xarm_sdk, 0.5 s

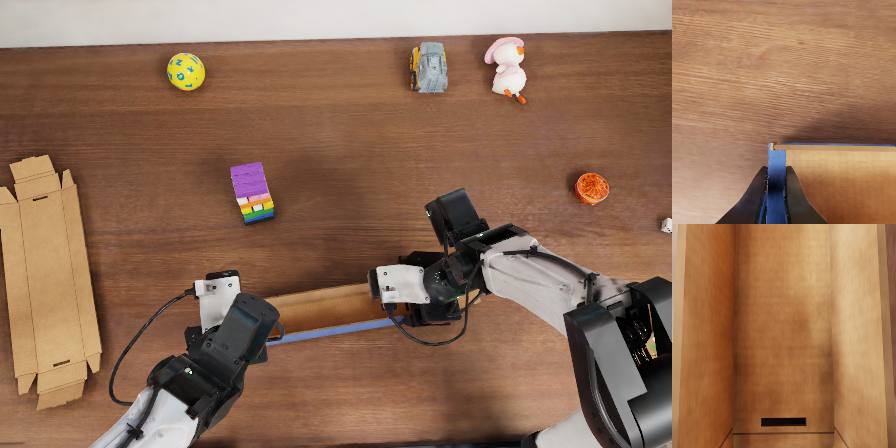R 244 -80 21, -5 48 -88, 99 12 1, 61. L 218 177 48, 58 8 -81, 14 -99 0, 8. Camera 33 30 896, 37 -1 -93, -3 -100 0
right.set_servo_cartesian([243.6, -79.9, 20.9, 179.6, -28.9, 97.1])
right.set_gripper_position(521)
left.set_servo_cartesian([218.3, 176.7, 48.0, -179.8, -35.5, 7.6])
left.set_gripper_position(72)

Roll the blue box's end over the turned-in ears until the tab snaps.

right.set_servo_cartesian([244.9, -84.3, 28.4, 179.8, -29.6, 97.0])
right.set_gripper_position(735)
left.set_servo_cartesian([217.5, 178.3, 47.9, -179.3, -35.7, 7.6])
left.set_gripper_position(0)
